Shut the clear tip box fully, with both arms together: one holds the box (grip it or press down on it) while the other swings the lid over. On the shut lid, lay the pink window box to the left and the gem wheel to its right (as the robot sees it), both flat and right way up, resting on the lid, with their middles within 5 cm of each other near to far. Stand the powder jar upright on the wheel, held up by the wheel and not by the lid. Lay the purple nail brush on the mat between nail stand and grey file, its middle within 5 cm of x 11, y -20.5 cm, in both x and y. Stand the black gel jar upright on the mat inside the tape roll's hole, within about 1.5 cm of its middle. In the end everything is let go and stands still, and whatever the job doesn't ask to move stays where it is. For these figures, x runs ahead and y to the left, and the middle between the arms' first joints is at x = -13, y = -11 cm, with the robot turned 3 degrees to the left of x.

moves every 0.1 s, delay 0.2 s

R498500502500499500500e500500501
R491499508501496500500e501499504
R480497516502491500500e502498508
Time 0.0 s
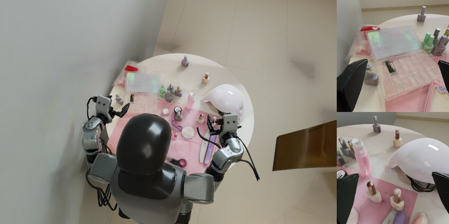C563 R548686343487532594599504513082e535696276 L448686359541528587591496458082e433699289

R466493524503486500500e503496513
R455491529504481500500e503495518
R443491531504478501500e503493521
R434491530503475500500e503491523
R425492527502473500500e504489525
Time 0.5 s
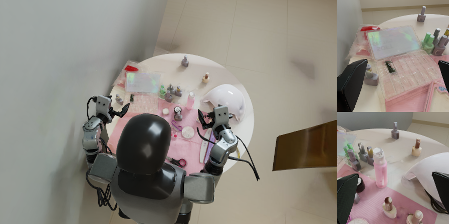C563 R536684351470529591595504530082e536695281 L448686359541528587591496458082e433699289

R419494521501473500500e503487527
R417498514500473500500e502486526
R418502507498475499500e501484527
R423507502496477497500e501482527
R431513497494481496500e500480526
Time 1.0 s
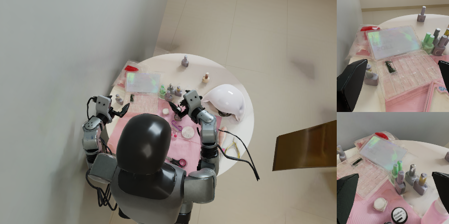C563 R507682361441527576579502561082e537691291 L448686359541528587591496458082e433699289

R442519494492485495500e500479524
R453524494490489494500e499479522
R465526496490494492500e498478521
R478528499490499491500e498478519
R489528503491503490500e499478517
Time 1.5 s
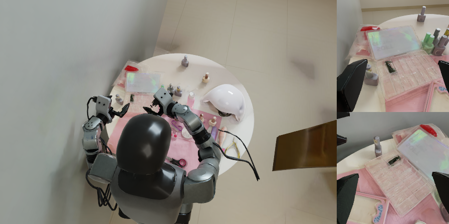C563 R477690360425541552558504581082e537681303 L448686359541528587591496458082e433699289

R498525506492505490500e498479514
R505521509494507490500e498481512
R510516511496509492500e499483510
R512510512497509493500e499485508
R510505511498507495500e499489506
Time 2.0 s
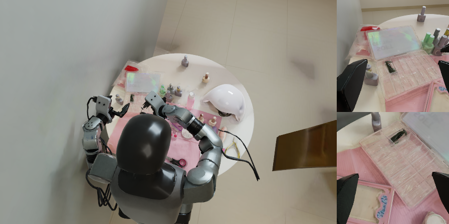C563 R474703360435559548561504579082e536674309 L448686359541528587591496458082e433699289

R506499510500505498500e498492504
R503494509502503500500e499495503
R500490508502502501500
R499488507503501502500
R499488507503501502500
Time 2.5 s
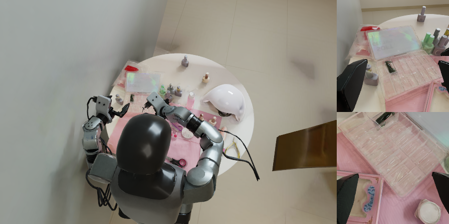C563 R478710361445567550568501573082e536670311 L448686359541528587591496458082e433699289

R498488506503501502500
R497489506502501502500
R497489506
R498489506
R499489506502501502500
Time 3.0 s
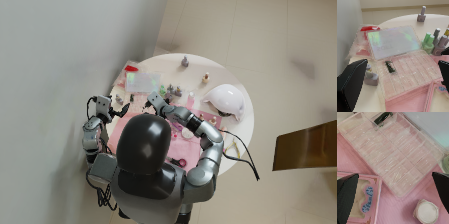C563 R479709362446567550568501573082e536670311 L448686359541528587591496458082e433699289

R498488506502501502500
R498488506502501502500
R498488506502501502500
R498488507503501502500
R498488507503501502500
R498490505
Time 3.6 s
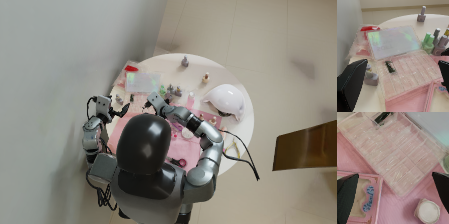C563 R479710362446567550568501573082e536670311 L448686359541528587591496458082e433699289

R498490505
R498491505
R498491504
R498491504
R498491504
R498491504
R498491505
R498493503
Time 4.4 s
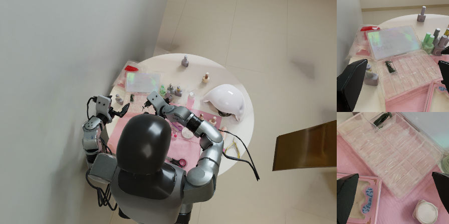C563 R478709362446567551569501573082e536670311 L448686359541528587591496458082e433699289

R499494503
R499495503
R499495503
R499497503501500501460 L501504507498499499500
R499500503501500501460 L501507513496499497500
R499502503501500501460 L501511520493498496500
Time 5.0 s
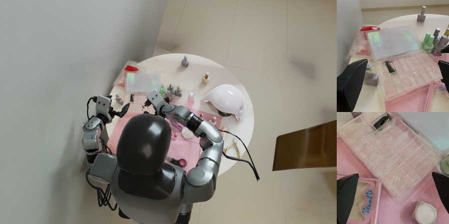C563 R478708363446566551569500572075e536670311 L448686359541528587591496458082e433699290

R499504502501500501460 L500514523491497496500
R500505503501500500464 L501517526490496496500
R500505503501500500481 L501520529489496496500
R500506502 L501520531488496495500
R501506502 L502520531488496495500
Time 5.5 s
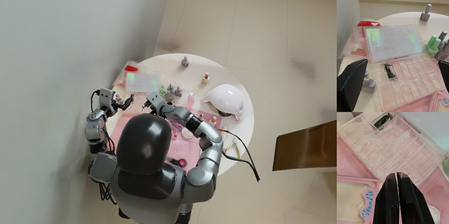C563 R478710363445566551569501573000e536671311 L450691368541534585591485462082e435697298

R500506502 L501519531489496495500
R500505502 L501519531489496495500
R500510502 L501518531489496495500
R501513502 L501517528490497496500
R501511503 L500512520493498497500
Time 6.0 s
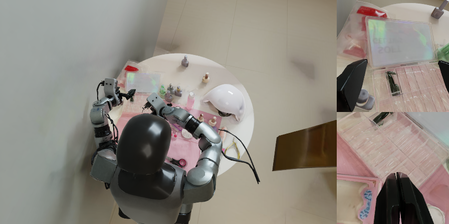C563 R478713363444566551569501573000e535672310 L451699382540544580591471470082e439693308

R501508503 L500509517495498498500
R500507502 L500505516496498498500
R500507502 L501504516497498499500
R500505502 L500502512498499499500
R501504501 L500501510499499500500
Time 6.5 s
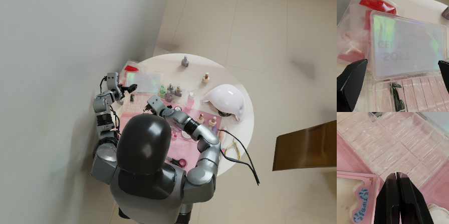C563 R478717363444565551569501573000e534674310 L451705390540551576590463477082e441688316

R502505500 L501499510499499499500
R502506499 L501498511
R502508498 L501498511499499499500
R503509497 L500498510
R503509497 L501496508
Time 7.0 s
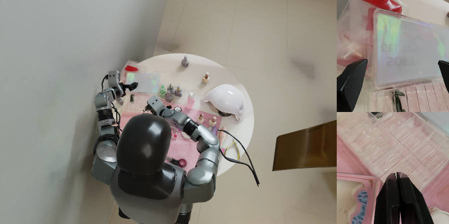C563 R477718363443564552569501573000e534675309 L451708394540553575590460481082e441685319

R504508497 L500495505
R504508497498501497500 L500492504
R504508497498501498500 L500491504
R504508497498500498500 L500491504
R504508497498500498500 L500491504
